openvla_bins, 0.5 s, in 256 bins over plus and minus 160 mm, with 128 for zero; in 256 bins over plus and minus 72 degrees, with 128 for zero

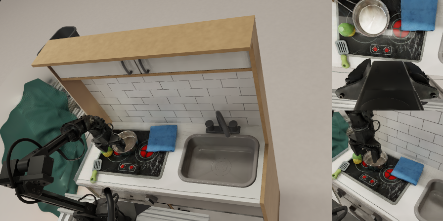R -162 115 973, 34 52 78, 93 -8 -36, 56. Camera 913, -32 -62 -72

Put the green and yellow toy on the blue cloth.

103 120 157 139 153 163 255
